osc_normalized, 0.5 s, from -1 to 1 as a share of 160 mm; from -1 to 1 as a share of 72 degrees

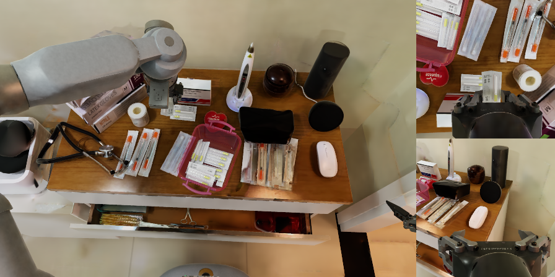R 294 -463 165, 73 31 -60, 37 -93 -3, 102. L 561 120 115, 23 7 -97, -1 100 7, 35. Camera 91 -9 852, 44 1 -90, 3 -100 0

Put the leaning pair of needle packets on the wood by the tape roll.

[0.000, 0.000, 0.000, 0.000, 0.000, 0.000, -1.00, 0.270, 0.215, -0.446, 0.062, -0.100, -0.022, 0.41]
